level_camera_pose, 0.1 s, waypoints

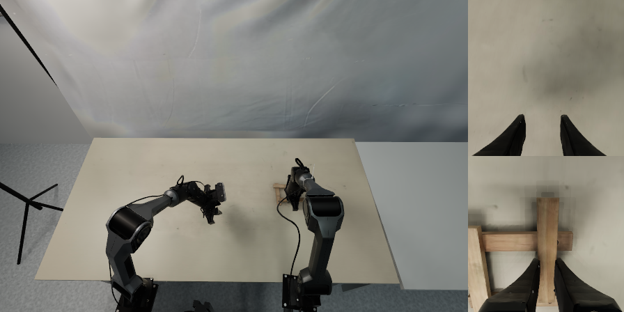R 244 1024 458, 0 100 -1, 1 -1 -100, 17. L -74 974 395, 45 89 6, 16 -2 -99, 35. Camera 1043, -1 83 56, 100 1 0
R561756365500600499501499400017 L481744349545589506516498401035

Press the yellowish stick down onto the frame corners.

R561753365500600498500498400005 L481743349545589505516498401035
